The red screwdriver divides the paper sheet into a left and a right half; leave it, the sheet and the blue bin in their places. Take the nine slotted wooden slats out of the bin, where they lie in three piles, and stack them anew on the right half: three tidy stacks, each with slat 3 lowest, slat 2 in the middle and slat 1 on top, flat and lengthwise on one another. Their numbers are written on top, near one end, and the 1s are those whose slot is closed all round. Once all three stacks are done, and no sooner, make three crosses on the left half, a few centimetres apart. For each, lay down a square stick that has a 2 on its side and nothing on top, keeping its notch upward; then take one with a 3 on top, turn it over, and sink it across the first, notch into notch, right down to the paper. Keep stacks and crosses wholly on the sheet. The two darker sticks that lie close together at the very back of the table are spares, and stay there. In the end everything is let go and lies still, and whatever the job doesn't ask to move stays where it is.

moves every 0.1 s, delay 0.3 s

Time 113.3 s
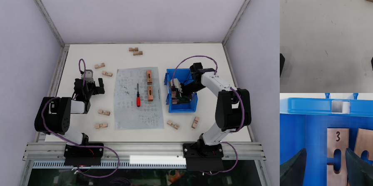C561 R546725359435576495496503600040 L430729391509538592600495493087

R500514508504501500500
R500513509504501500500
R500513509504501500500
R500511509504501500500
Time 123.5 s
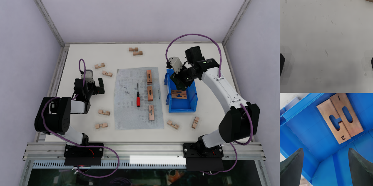C561 R550704371461589523548498588046 L430729391509538592600495493087

R489538493502479511500
R488522495503488510500
R487508501504493510500
R487500503503495510500
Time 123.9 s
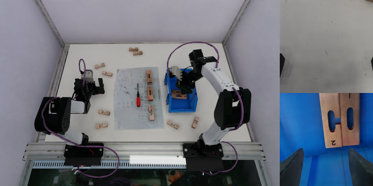C561 R553718369455589504516503599046 L430729391509538592600495493087

R488499500501497510500
R488499498500497510500
R488499497500498510500
R490499497499498509500
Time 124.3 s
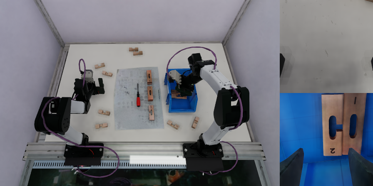C561 R553720370455589505512500599046 L430729391509538592600495493087

R492500496499499507500
R493499497499499505500
R495499498499499503500
R497499499
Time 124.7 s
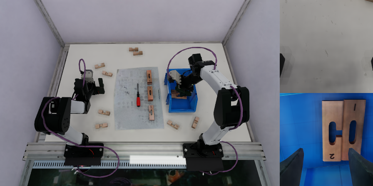C561 R551720370451587505510500599046 L430729391509538592600495493087

hold
hold
hold
hold
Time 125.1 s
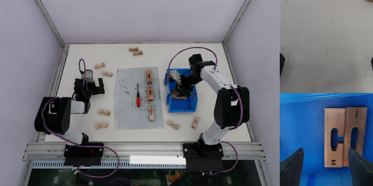C561 R550720369447585504509501600046 L430729391509538592600495493087

R500509501500501499471
R500516501500502499471
R500522502500502499479
R500522502
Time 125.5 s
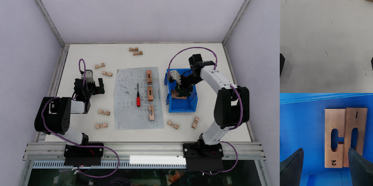C561 R550720369447585504509501600039 L430729391509538592600495493087

R500518504501502500500
R499514505503502500500
R499512505504502500500
R499511505504502500500
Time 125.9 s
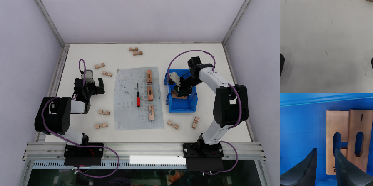C561 R550726369447585503509502600017 L430729391509538592600495493087

R499510505504502500500
R499510505504502500500
R499508504503501500500
R499505504
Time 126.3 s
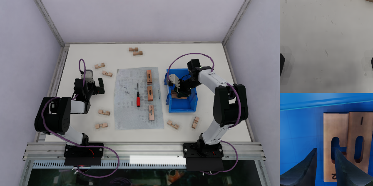C561 R550730370447584506510499600017 L430729391509538592600495493087

R499502504
R500502502
R500502501
hold
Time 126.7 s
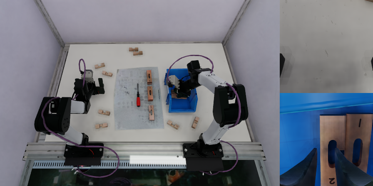C561 R549731370446584508510497599017 L430729391509538592600495493087

hold
hold
hold
hold
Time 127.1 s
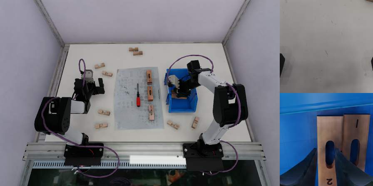C561 R549731371446584508510496599017 L430729391509538592600495493087

hold
hold
R502501499
R503502498
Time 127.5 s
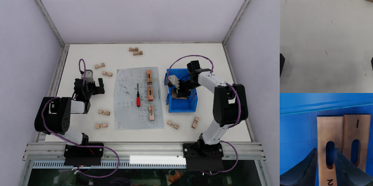C561 R549732371446584509511497599017 L430729391509538592600495493087

R503505498499500499500
R502507498498500499500
R502508498497500499500
R502509498496500499500
R502506499
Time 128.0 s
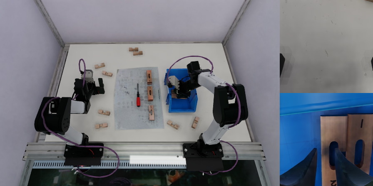C561 R549733370446584507511498599017 L430729391509538592600495493087

R502502500
R502499501
R502498501
R502498501
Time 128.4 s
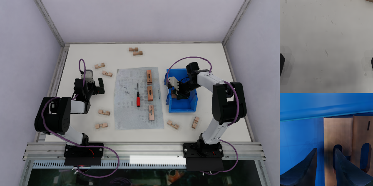C561 R550735369447585504511502599017 L430729391509538592600495493087

R502498501
R501498501
R501498501
R501498501
R501498502
R501498502
R501498503
R501498503
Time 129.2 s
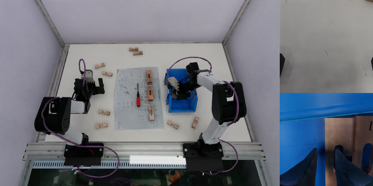C561 R550735368447585504511502599017 L430729391509538592600495493087

R501498504
R500498503
R500498502
hold
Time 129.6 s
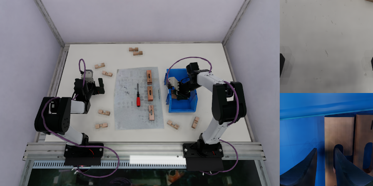C561 R550735368447585504511503599017 L430729391509538592600495493087

hold
R500500501501500500483
R500500501501500500483
R500500501501500500490
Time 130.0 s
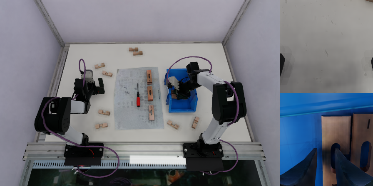C561 R550735369447585504511502599017 L430729391509538592600495493087

R500500501501500500493
R500500501501500500493
R500500501501500500493
R500491502502500500493
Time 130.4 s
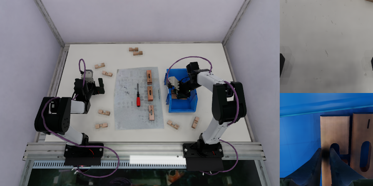C561 R550735369447585504511502599008 L430729391509538592600495493087

R499482503504500500493
R499459505507500501493
R499437506510500501493
R498416506509500502493
R499408502507500501493
R495413492501505501493
R492422482495510500493
R483442472491522500493
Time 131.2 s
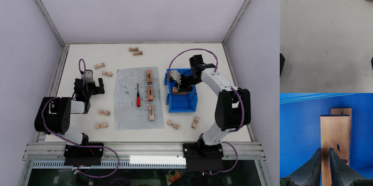C561 R550717374446583515511490599008 L430729391509538592600495493087

R476456468490532501493
R469475466490542501493
R468485470491549502493
R465501476492554503493
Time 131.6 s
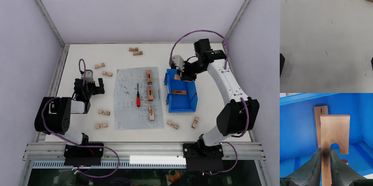C561 R545691373449582524523487596008 L430729391509538592600495493087

R462515480493558503493
R460530482494557504493
R458537485497556505493
R459544487499555506493
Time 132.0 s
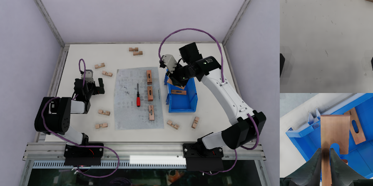C561 R533688362461585535558493581008 L430729391509538592600495493087

R459548490501553506493
R461557494503551506493
R465564495505549506493
R476563500506542506493
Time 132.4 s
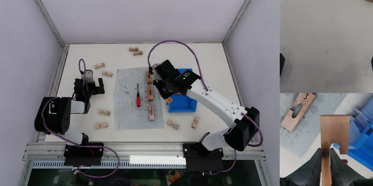C561 R521697353475587542583497555008 L430729391509538592600495493087

R483558505508536506493
R491546509508526506493
R494538511508518505493
R497528509507511504493
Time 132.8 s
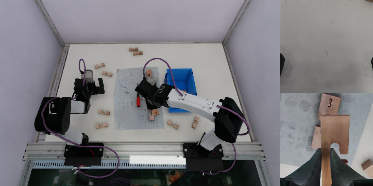C561 R510719347494588547598498518008 L430729391509538592600495493087

R497523508506507502493
R499515507505505501493
R500511505505504500493
R503508504504503499493
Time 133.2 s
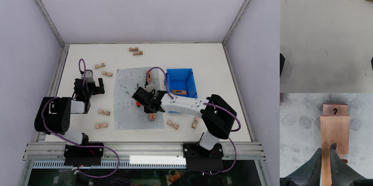C561 R509728349497587550600501505008 L430729391509538592600495493087

R504507502504503498493
R506507502503503498493
R506507501503503497493
R505507501503502497493
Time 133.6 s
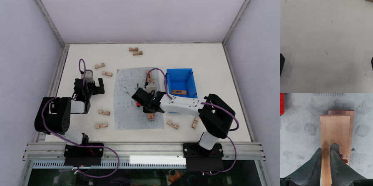C561 R508729350495586551600503504008 L430729391509538592600495493087

R503505501502501498493
R501503501
R501500501
hold
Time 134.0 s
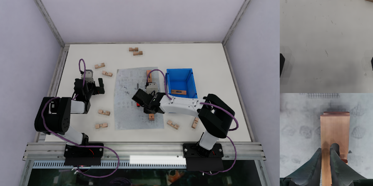C561 R509731350498585553600501502008 L430729391509538592600495493087

hold
hold
R499500499
hold
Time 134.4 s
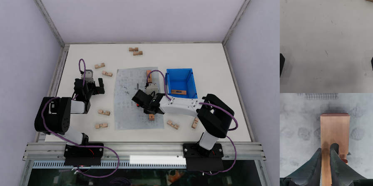C561 R509731351499584554600501502008 L430729391509538592600495493087

R499502499
R500504499499500499493
R501506499
R501507499498500498493
R500505499
R500503499
R499501499499500500514
R499500499500500500509
R499499499500500500507
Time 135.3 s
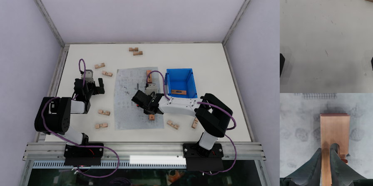C561 R510733350500585553600499502008 L430729391509538592600495493087

hold
R499497500500500501500
R498494500501500502500
R497489501502500503500
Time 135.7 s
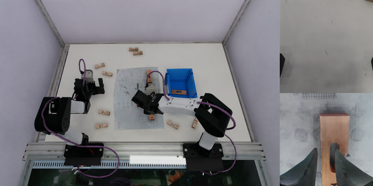C561 R510733350500585553600499501016 L430729391509538592600495493087

R496484502502500505500
R495476502504500507500
R494468503505500509500
R495452505506495511500
R497441507507490511500
R506434513506479508500
R512432518505470505500
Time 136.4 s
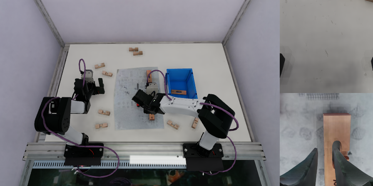C561 R509728351496583555600504501016 L430729391509538592600495493087

R524437527504462500507
R530444530503457497507
R535454530503452495512
R538461528503449495507
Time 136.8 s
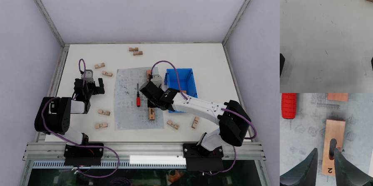C561 R513710357481579558598510518017 L430729391509538592600495493087

R537469526505445496512
R536475526506443498508
R532490525508441501512
R529503523508440503507
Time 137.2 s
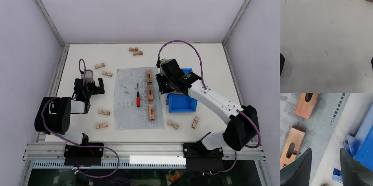C561 R529700370468580550587504549030 L430729391509538592600495493087

R521516518509441504509
R514521515511443506505
R502530510513450507500
R497538506513457507500
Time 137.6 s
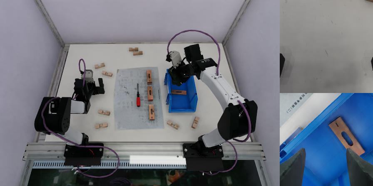C561 R545702379452582533558501581043 L430729391509538592600495493087

R491534502511470508500
R489532499508480508500
R490518501506488508500
R490504504506492508500
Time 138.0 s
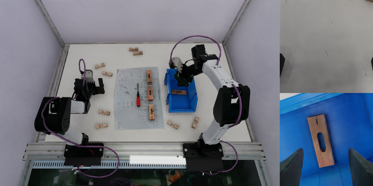C561 R548714382443580518527497596046 L430729391509538592600495493087

R490496504505495508500
R491494502503496508500
R491495499502496508500
R491495498501497508500
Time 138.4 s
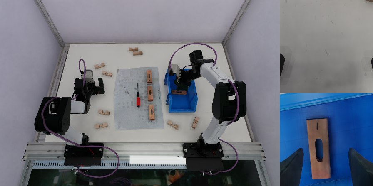C561 R548721382442580515516493599046 L430729391509538592600495493087

R492496498501497508500
R494497497500498506500
R496497498500499504500
R497497499
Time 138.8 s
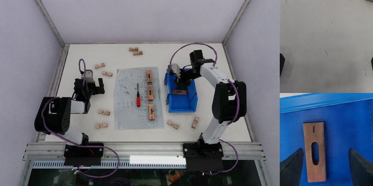C561 R547721382439578515514492599046 L430729391509538592600495493087

R498498499
hold
hold
hold
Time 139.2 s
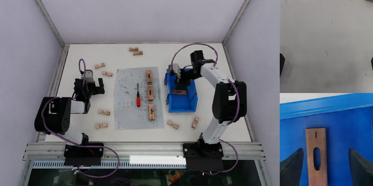C561 R546720382435575514513493599046 L430729391509538592600495493087

R501507499500499500500
R502516498499498499500
R501523498
R501526500
R501523502
R501521502498499500500
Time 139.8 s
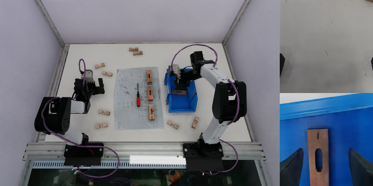C561 R546722381435575513512493599046 L430729391509538592600495493087

R501518502497499500500
R501517500496499499500
R501516499496500499500
R501514499496500499500
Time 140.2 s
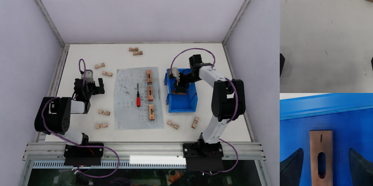C561 R546728381435575512512495599046 L430729391509538592600495493087

R501514499496500499500
R501515498495500499500
R501515498495500499500
R501511498497500499500
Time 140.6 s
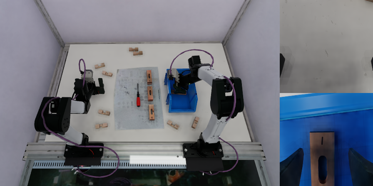C561 R546731380436576509511498599046 L430729391509538592600495493087

R501507499
R501505500
R501505499
R501505499
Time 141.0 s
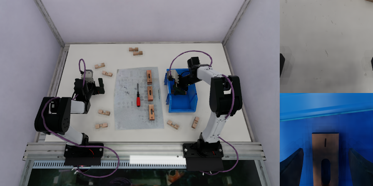C561 R546734380436576507511500599046 L430729391509538592600495493087

R501505499
R501505499
R501504499
R501503499
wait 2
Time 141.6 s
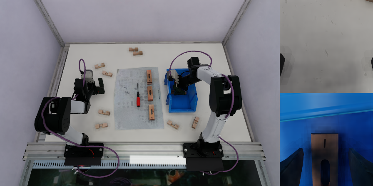C561 R546734380436576507511501599046 L430729391509538592600495493087

hold
R501500500500500500460
R501500500500500500460
R501500500500500500465
R501500500500500500474
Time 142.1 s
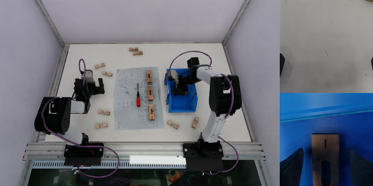C561 R546735380436576506511501599035 L430729391509538592600495493087

R501500500500500500474
R501500500500500500474
R501491501501500500490
R500482502502500500490
R500459504505500500490
R499436507508500501490
R499410510511500501490
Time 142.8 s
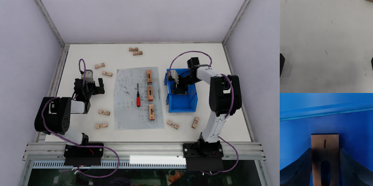C561 R546735380436576506511501599027 L430729391509538592600495493087

R499394512512500501490
R496394503508505500490
R493401492502510500490
R485421479497523499490
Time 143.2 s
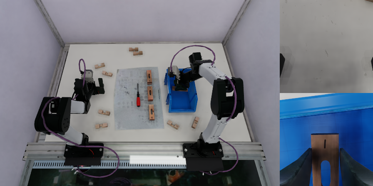C561 R546717383435575511511495599027 L430729391509538592600495493087

R479434473495534498490
R470452469495543499490
R468463472496551499490
R468485476496556501490
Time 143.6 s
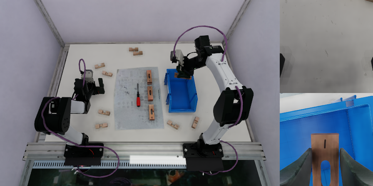C561 R544695383437575521521491597027 L430729391509538592600495493087

R466499480497560503490
R466515481499560505490
R466521483502559507490
R468526486506557509490
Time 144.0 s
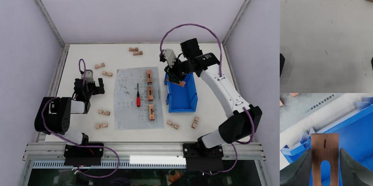C561 R530687368454581537557496582027 L430729391509538592600495493087

R469529490509556510490
R472537495511553511490
R474545499513550510490
R481549506512543509490
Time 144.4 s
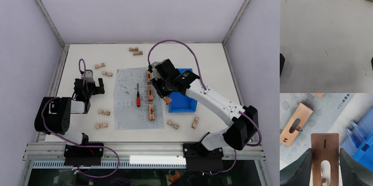C561 R519701356475585547586497551027 L430729391509538592600495493087

R486547510513536508490
R490532515513526509490
R491522517513518509490
R491511517512512508490
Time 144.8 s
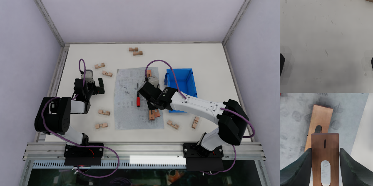C561 R513720350494584554598495518027 L430729391509538592600495493087

R491507515511508507490
R492500513510506505490
R494496511509505504490
R495493511509504503490
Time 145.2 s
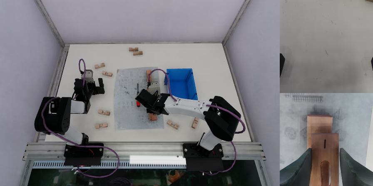C561 R513729352499581558600498506027 L430729391509538592600495493087

R496492510509504503490
R497493509508504502490
R498493508508504502490
R498493507507503501490
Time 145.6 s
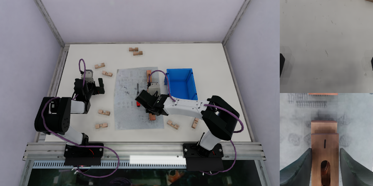C561 R512729353497580559600500505027 L430729391509538592600495493087

R499494506505502501490
R500496504503502500490
R501497502
R500498501
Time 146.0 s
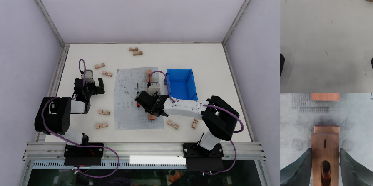C561 R512728354498577564600501502027 L430729391509538592600495493087

hold
hold
hold
R499502500
